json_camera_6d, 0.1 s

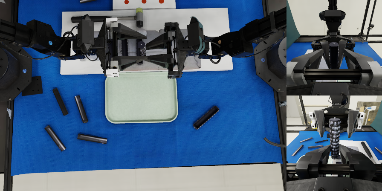R 4 -120 794, -100 6 2, -6 -98 18, 19. L -6 -129 755, 100 -2 0, 2 98 -18, 50. Camera 925, 0 -19 -98
{"right": {"position": [0.004, -0.120, 0.794], "rotation": [-0.031, -0.181, -0.983, -0.056, -0.982, 0.183], "gripper": 0.019}, "left": {"position": [-0.006, -0.129, 0.755], "rotation": [-0.001, -0.184, -0.983, 0.024, 0.983, -0.184], "gripper": 0.050}}

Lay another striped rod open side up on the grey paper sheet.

{"right": {"position": [0.003, -0.123, 0.789], "rotation": [-0.015, -0.192, -0.981, -0.046, -0.980, 0.192], "gripper": 0.006}, "left": {"position": [-0.007, -0.131, 0.756], "rotation": [-0.002, -0.189, -0.982, 0.032, 0.981, -0.189], "gripper": 0.050}}
